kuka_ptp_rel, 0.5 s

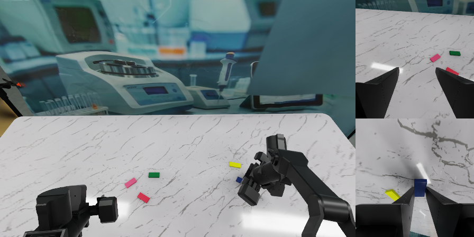R joints -12 119 86 -46 -20 114, 430 -251 32, 24 30 -92, -83 56 -3, 16. L joints 4 64 37 -15 -1 0, 328 252 130, 74 7 -66, 9 -100 -1, 63. Camera 110 -18 704, 69 2 -72, 0 -100 -2

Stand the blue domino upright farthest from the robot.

R: PTP_REL {A1 16.38, A2 -0.53, A3 6.16, A4 -0.32, A5 12.93, A6 -28.37}
R: GRIP(10.0)
L: GRIP(64.6)
